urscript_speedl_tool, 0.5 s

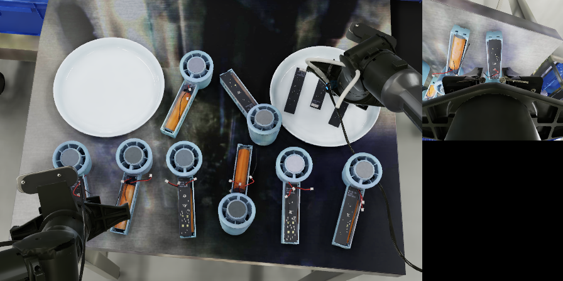R 254 841 406, 14 96 25, -88 1 47, 19. L -198 786 180, -11 87 49, -98 0 -21, 30. Camera 859, 1 94 35, 100 -1 0

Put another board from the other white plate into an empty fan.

speedl(in_tool([-0.003, 0.000, -0.002, -0.01, -0.01, 0.00]), a=5) # right
rq_move(255) # right
speedl(in_tool([-0.001, 0.000, -0.004, 0.02, 0.02, -0.02]), a=5) # left
rq_move(168) # left
